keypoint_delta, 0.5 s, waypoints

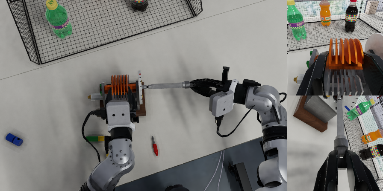R 129 802 293, -89 32 31, -3 -74 67, 10. L -58 781 270, -6 17 98, 100 0 6, 38. Camera 917, 0 95 31, 100 0 0

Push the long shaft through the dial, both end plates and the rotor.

R491502497500490509500504495 L500500500461500498538500503
